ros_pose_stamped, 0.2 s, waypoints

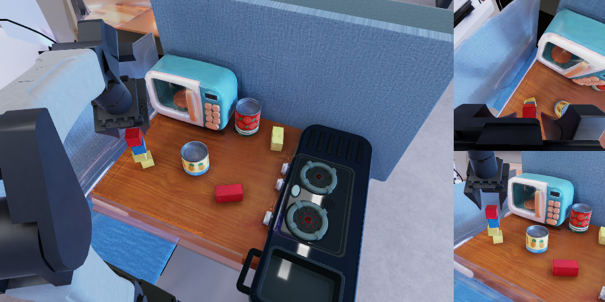R 316 187 125, 42 26 -87, 53 -85 0, 55. Camera 11 -168 592, 57 24 -79, 39 -92 0
pose: {position: {x: 0.3164, y: 0.1867, z: 0.1248}, orientation: {x: -0.928, y: -0.266, z: -0.249, w: 0.071}}
gripper: {position: 0.0548}

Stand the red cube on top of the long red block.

pose: {position: {x: 0.3199, y: 0.1880, z: 0.1101}, orientation: {x: -0.931, y: -0.262, z: -0.245, w: 0.069}}
gripper: {position: 0.0529}
